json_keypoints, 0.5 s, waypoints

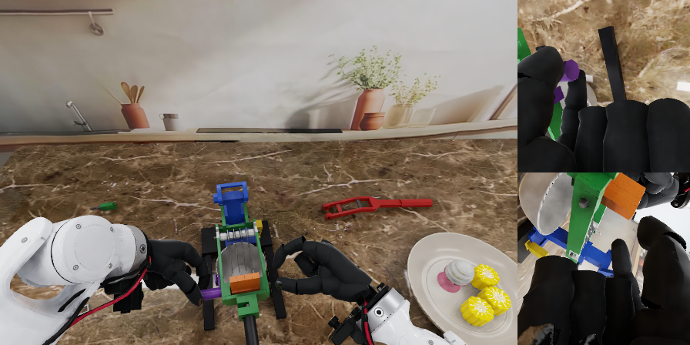R 378 -43 157, -9 98 20, -97 -13 21, 19, tips 8 -134 197, 17 -156 186, -25 -133 94, -8 -135 88, 8 -125 80. L 364 87 102, -41 -80 -45, 64 10 -76, 13, tips 0 137 196, 5 154 185, -23 131 94, -13 128 84, 4 124 76. Camera 160 -10 625, 69 0 -73, 0 -100 0
{"right": {"points": [388.6, -160.4, 132.6, 397.1, -40.8, 152.7, 359.5, -45.9, 161.1], "thumb": [8.4, -134.4, 196.7], "index": [16.9, -155.7, 185.8], "middle": [-25.5, -133.3, 93.9], "ring": [-7.9, -135.4, 87.9], "little": [8.2, -124.8, 79.8]}, "left": {"points": [412.8, 182.2, 155.8, 374.6, 88.4, 89.5, 353.7, 85.0, 114.4], "thumb": [0.1, 137.3, 195.6], "index": [5.5, 153.8, 185.0], "middle": [-22.7, 130.7, 94.1], "ring": [-13.1, 128.4, 84.4], "little": [4.4, 123.6, 75.9]}}

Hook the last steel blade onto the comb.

{"right": {"points": [388.4, -160.3, 132.6, 398.5, -40.5, 152.4, 357.8, -46.0, 161.4], "thumb": [8.7, -134.6, 196.5], "index": [17.0, -155.4, 185.6], "little": [8.3, -124.7, 79.9]}, "left": {"points": [413.0, 182.3, 154.5, 377.3, 88.7, 85.4, 351.8, 84.5, 115.9], "thumb": [-3.4, 135.7, 196.9], "index": [4.3, 156.3, 186.7]}}
